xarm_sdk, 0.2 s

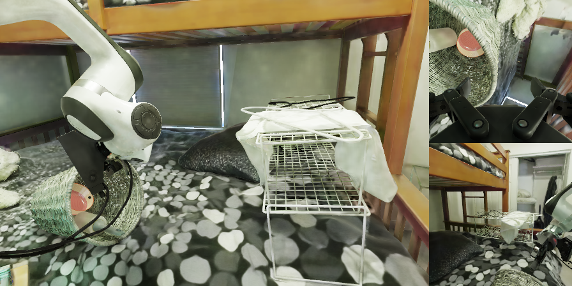R 292 -315 309, 89 21 -40, 34 28 90, 88. Camera -492 -237 551, 81 -50 -30, -53 -85 -5
arm.set_servo_cartesian([292.2, -314.8, 309.5, 113.9, 10.0, 107.7])
arm.set_gripper_position(850)

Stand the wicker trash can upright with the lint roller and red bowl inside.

arm.set_servo_cartesian([301.1, -307.9, 302.0, 111.2, 12.5, 105.1])
